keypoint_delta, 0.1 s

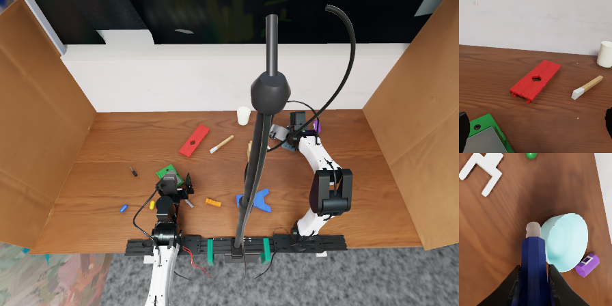R 274 830 623, 1 80 59, 35 -56 75, 17. L -208 823 421, 2 10 99, 99 -13 -1, 91. Camera 995, 1 84 55, 100 -1 0

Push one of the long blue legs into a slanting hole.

R465464466508490515482504495 L500500500500499500500499500
